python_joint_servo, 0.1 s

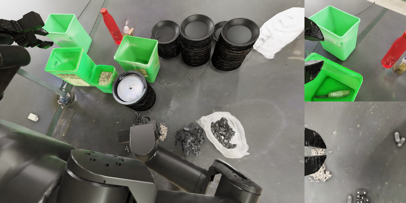R joints -14 -55 81 -130 55 52 67, 162 -177 55, 0 0 -100, 90 44 1, 12. L joints -4 47 -9 -131 -72 68 -92, 436 417 338, 53 23 -82, -64 -53 -56, 38. Camera 108 -324 857, 27 26 -93, 30 -94 -18
right.servo_j([-0.247, -0.959, 1.418, -2.273, 0.955, 0.914, 1.173])
right.gripper.move(0.012)
left.servo_j([-0.070, 0.824, -0.163, -2.290, -1.265, 1.185, -1.610])
left.gripper.move(0.038)

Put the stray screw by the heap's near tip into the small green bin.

right.servo_j([-0.245, -0.944, 1.424, -2.253, 0.961, 0.910, 1.167])
right.gripper.move(0.014)
left.gripper.move(0.039)
